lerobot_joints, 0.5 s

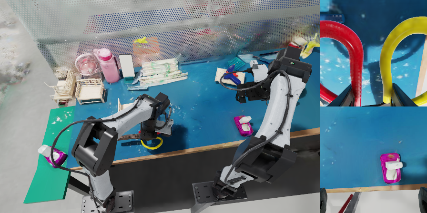R joints -33 85 98 -83 -13 -31, 274 -364 266, 40 1 -92, 1 -100 -1, 96. L joints -40 104 76 -66 -7 54, 254 46 68, 4 14 -99, -100 7 -3, 38. Camera -127 9 847, 56 -4 -83, -10 -99 -2
{"right_j1.pos": -33.2, "right_j2.pos": 84.9, "right_j3.pos": 98.0, "right_j4.pos": -83.2, "right_j5.pos": -12.9, "right_j6.pos": -31.1, "right_grip.pos": 98, "left_j1.pos": -40.1, "left_j2.pos": 103.6, "left_j3.pos": 76.0, "left_j4.pos": -65.7, "left_j5.pos": -7.5, "left_j6.pos": 53.9, "left_grip.pos": 38}

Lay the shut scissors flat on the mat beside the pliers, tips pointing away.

{"right_j1.pos": -33.2, "right_j2.pos": 84.9, "right_j3.pos": 98.0, "right_j4.pos": -83.2, "right_j5.pos": -12.9, "right_j6.pos": -31.1, "right_grip.pos": 98, "left_j1.pos": -54.0, "left_j2.pos": 129.2, "left_j3.pos": 110.3, "left_j4.pos": -75.9, "left_j5.pos": -7.8, "left_j6.pos": 51.2, "left_grip.pos": 0}
